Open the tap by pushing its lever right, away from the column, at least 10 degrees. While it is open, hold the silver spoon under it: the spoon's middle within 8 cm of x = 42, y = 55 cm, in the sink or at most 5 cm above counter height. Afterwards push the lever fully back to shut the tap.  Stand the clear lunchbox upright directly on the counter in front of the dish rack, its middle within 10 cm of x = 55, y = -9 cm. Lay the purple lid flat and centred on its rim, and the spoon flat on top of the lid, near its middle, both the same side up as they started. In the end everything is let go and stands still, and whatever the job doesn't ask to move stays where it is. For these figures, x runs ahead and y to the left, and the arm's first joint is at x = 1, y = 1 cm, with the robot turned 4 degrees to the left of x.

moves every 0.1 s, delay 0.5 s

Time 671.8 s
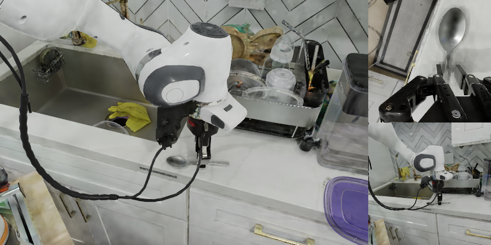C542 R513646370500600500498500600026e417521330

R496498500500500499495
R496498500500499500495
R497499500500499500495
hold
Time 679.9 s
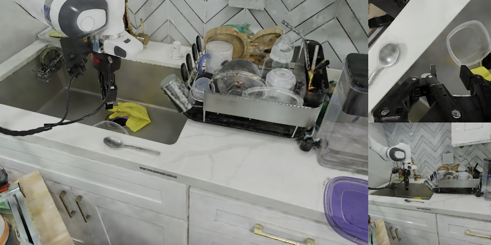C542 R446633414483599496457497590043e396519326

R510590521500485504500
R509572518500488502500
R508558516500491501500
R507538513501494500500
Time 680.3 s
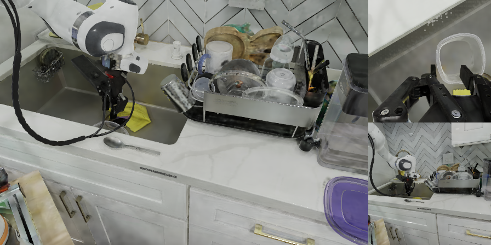C542 R443654424474596490435490575043e411523344

R506524509501497499500
R505515506
R504511504
R503511502
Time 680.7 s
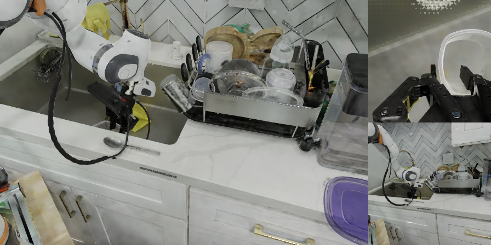C542 R445677428470594486426486565043e424532358

R502511501
R502511501
R501509500
R500506500
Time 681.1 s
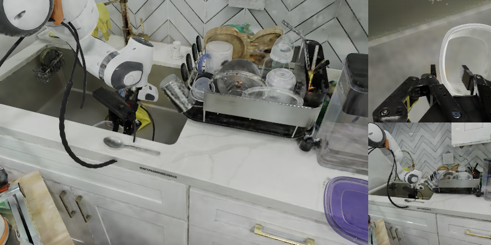C542 R445682430469594486424484563043e428537362

R500502500
hold
R501498500
R501498500
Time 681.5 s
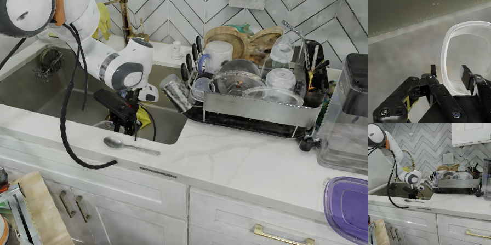C542 R446683431470594486423485562043e429537363

R501498500
R500498500
hold
hold
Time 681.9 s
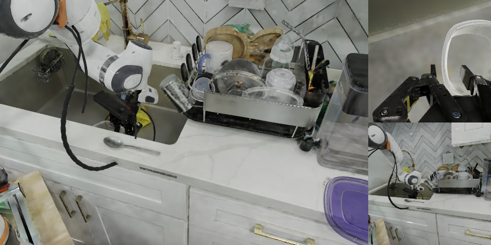C542 R446685431471595486423485562043e429538364

hold
hold
R500499499
R500499499
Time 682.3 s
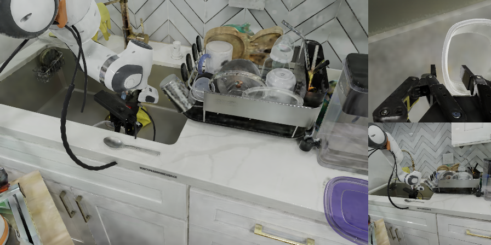C542 R446685431471595486423486562043e429538364

R500499499
R500499499
R500499499
R500499499
R497508497
R495517496
R491529495
R489541495
R488543495500501500500
R489542496
R493530498
R497519499
R499511501
R500507501
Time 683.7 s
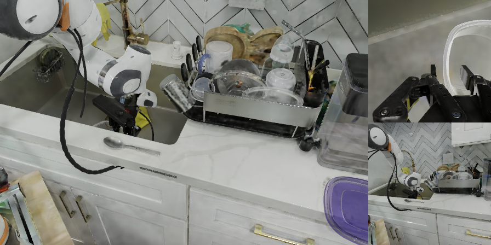C542 R444690430471595485423486562043e430540366

R500506502501501499460
R500506502501501499460
R499506501500500499461
R499505499500500500471
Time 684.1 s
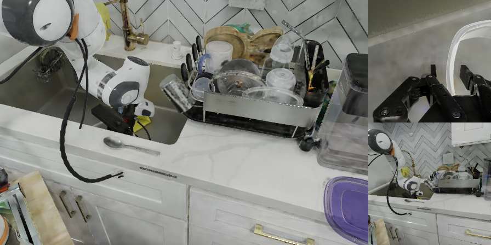C542 R442697428471594485423486563043e432544369

R499504499500500500481
R499503499500500500486
R499503499500500500486
R499503499500500500486
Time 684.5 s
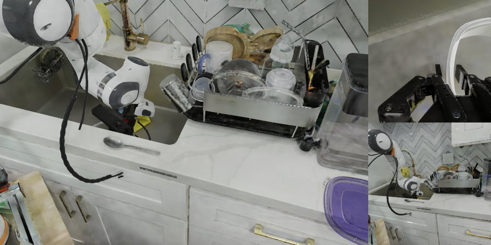C542 R442698429471595486424486563024e432544369

R499503499
R499503499
R499503499
R499503499
R499503499
R499503499
R499503499
R499503499
R499503499
R499503499
R499503499
R499503499
R500491498
R501479496
R502461495
R503444492
R502423490499501501490
R501409488
R500399488500503502490
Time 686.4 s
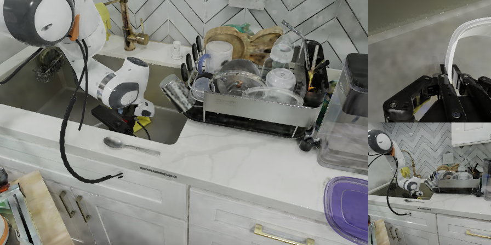C542 R442698429471595486424486563014e432543369

R497396488500503502490
R495396487500503502490
R494398488500503502490
R494400485500503502490
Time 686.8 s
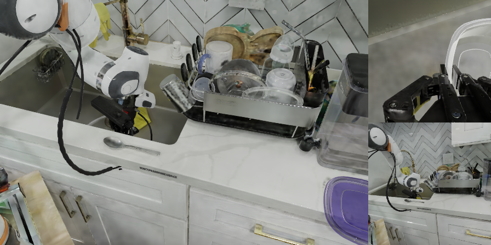C542 R445686430473595486423487563014e428538364

R496402483501503503490
R497415464501505503490
R499427446501507503490
R500447427501508503490
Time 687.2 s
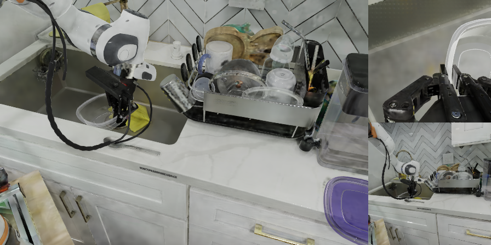C542 R447659428473595486424488564014e418527351

R499463414502509503490
R505475410502508503490
R512481410503508503490
R527486419503508502490
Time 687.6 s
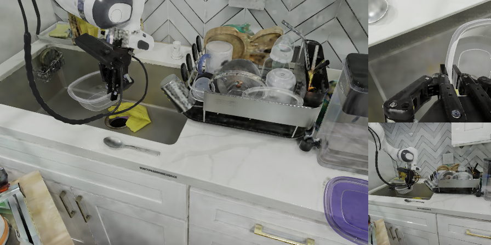C542 R448633423473595486427489567014e408521338

R541489426503507502490
R555492439502507502490
R563495450502506502490
R571497460501505502490
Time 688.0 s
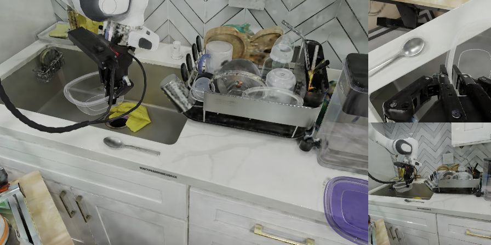C542 R453623401471595488434489575014e397518325

R578498468501505502490
R584500472500505502490
R588501472500505503490
R588502473500504503490
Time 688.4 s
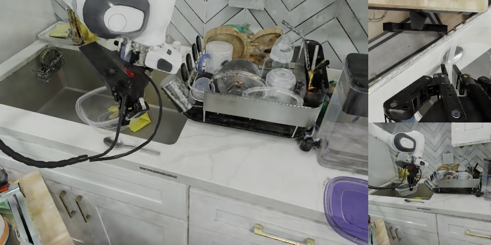C542 R467621379470595494443488581014e394518319

R586502473500504503490
R573505480500502503490
R562508488501501504490
R547514500501500504490
